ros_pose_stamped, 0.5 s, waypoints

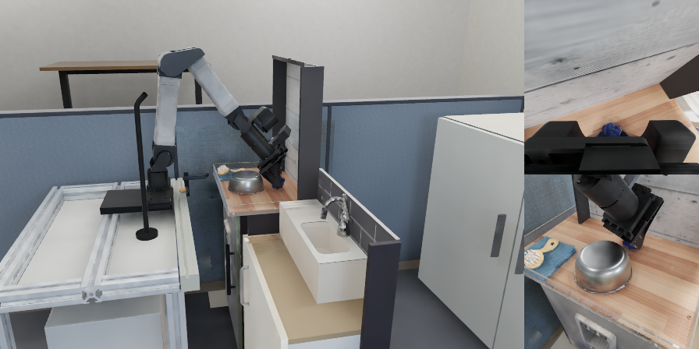R 369 6 16, 64 -22 -74, -32 -95 0, 36. Camera 60 -1279 486, 19 93 -32, 98 -20 0
pose: {position: {x: 0.3693, y: 0.0060, z: 0.0164}, orientation: {x: 0.920, y: -0.152, z: 0.357, w: 0.058}}
gripper: {position: 0.0357}

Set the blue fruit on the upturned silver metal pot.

pose: {position: {x: 0.3625, y: -0.0158, z: 0.0164}, orientation: {x: 0.909, y: -0.207, z: 0.353, w: 0.082}}
gripper: {position: 0.0293}
